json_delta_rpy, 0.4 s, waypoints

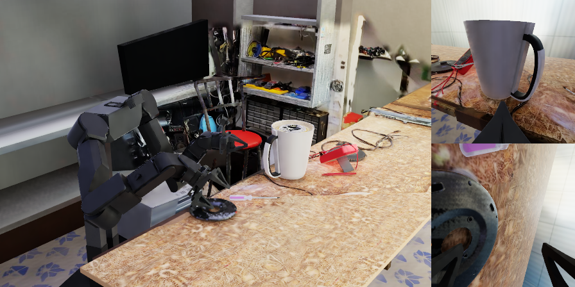R 667 -276 62, 82 9 -56, 56 4 83, 97. L 635 108 110, 100 1 -1, 1 -100 0, 0. Base. Camera 1208 -1738 820, -33 88 -34, 94 35 0

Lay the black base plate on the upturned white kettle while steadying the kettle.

{"right": {"position": {"x": -39.1, "y": 0.9, "z": 0.0}, "rotation": {"roll": 0.5, "pitch": 0.0, "yaw": 0.2}, "grip": 0.99}, "left": {"position": {"x": 0.0, "y": 0.1, "z": -0.2}, "rotation": {"roll": 0.0, "pitch": 0.2, "yaw": 0.1}}}
